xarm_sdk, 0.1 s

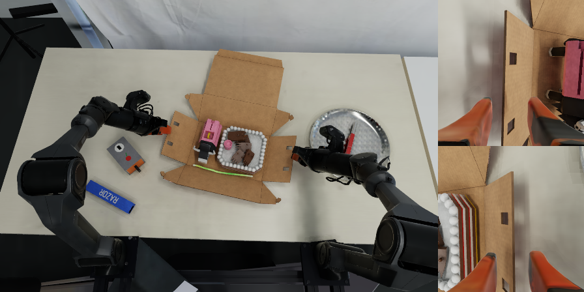R 282 -239 74, 39 45 -81, -18 -82 -54, 30. L 368 185 75, 15 -58 -80, -17 -81 56, 31. Camera -5 -2 885, 37 1 -93, 2 -100 0
right.set_servo_cartesian([282.5, -238.8, 74.4, -146.0, -13.8, -21.5])
right.set_gripper_position(251)
left.set_servo_cartesian([367.6, 185.1, 75.4, 145.0, -12.6, -3.0])
left.set_gripper_position(261)

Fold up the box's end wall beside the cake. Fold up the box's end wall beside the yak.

right.set_servo_cartesian([281.9, -214.6, 44.6, -146.1, -12.2, -21.0])
right.set_gripper_position(254)
left.set_servo_cartesian([371.3, 167.2, 44.0, 145.2, -11.7, -3.1])
left.set_gripper_position(259)
